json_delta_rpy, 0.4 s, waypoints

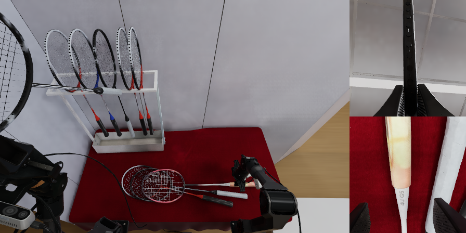R 240 -317 96, 1 4 -100, -100 0 -1, 50. L 18 277 902, -6 -15 99, -23 -96 -16, 10. Camera -120 1 1124, 62 1 -78, 0 -100 -2

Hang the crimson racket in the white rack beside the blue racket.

{"right": {"position": {"x": -0.6, "y": -3.4, "z": -3.3}, "rotation": {"roll": -0.7, "pitch": 0.3, "yaw": 0.2}}, "left": {"position": {"x": 8.4, "y": -3.1, "z": -0.3}, "rotation": {"roll": 0.4, "pitch": 1.3, "yaw": 0.5}, "grip": 0.00}}
